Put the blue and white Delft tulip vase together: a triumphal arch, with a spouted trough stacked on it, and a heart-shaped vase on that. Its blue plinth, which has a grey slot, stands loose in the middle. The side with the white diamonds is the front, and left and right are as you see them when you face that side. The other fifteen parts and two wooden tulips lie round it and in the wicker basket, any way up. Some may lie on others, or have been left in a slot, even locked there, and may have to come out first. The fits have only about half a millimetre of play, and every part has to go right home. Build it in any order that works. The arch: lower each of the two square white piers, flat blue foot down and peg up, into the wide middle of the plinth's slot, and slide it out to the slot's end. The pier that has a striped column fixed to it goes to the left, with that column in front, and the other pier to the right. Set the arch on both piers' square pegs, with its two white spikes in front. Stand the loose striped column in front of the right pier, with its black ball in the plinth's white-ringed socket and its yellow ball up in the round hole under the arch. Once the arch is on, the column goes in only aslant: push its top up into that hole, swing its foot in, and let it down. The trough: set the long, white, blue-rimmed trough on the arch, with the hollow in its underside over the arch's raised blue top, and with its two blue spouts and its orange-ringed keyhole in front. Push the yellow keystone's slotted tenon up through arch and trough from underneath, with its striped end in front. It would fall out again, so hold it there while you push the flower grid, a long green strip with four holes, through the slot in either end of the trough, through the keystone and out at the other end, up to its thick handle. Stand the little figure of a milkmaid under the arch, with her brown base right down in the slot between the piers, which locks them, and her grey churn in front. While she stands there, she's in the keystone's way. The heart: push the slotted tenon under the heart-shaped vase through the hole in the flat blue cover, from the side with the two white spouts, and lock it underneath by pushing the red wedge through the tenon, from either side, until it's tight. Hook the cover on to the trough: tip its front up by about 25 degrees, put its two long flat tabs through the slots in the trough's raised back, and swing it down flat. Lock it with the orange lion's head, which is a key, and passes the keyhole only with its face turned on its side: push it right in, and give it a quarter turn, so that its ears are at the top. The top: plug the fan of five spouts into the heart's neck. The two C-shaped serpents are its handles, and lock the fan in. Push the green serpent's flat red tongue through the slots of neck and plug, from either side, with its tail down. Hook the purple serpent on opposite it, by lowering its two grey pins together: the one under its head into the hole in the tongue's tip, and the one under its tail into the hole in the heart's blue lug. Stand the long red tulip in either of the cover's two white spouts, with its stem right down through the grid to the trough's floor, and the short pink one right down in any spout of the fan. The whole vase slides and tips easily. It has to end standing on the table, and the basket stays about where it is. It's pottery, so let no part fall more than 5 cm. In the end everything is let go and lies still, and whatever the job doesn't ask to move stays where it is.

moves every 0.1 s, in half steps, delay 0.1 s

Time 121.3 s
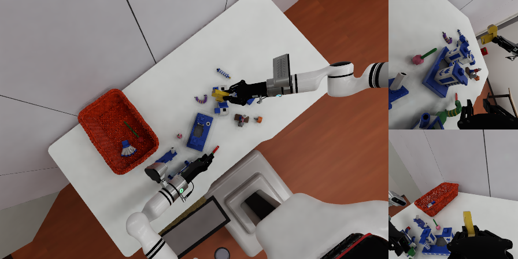C585 R525667293411545497512529595017e627586281 L514683239565550557557418507029e497634154

R491468482473512524490 L498454536523480488500
R491468484473510524490 L499446540525476486500
R489468484471510525490 L501446539525476486500
R488468486471508525490 L501444541527476485500e538518480
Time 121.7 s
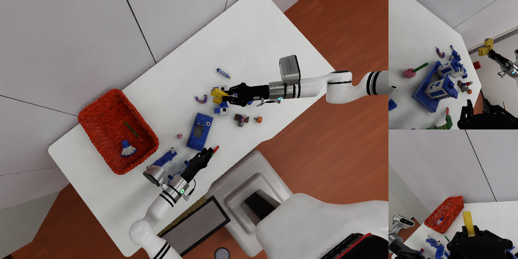C585 R523659290404528498513549586017e630592280 L513674246559536572551414502029e502638152

R489468484471508523490 L501446541527478485500e540516483
R488466486473506524490 L495446538525476484500
R489466484471504525490 L497444540525476484500
R489466484471504525490 L501444541527476485500
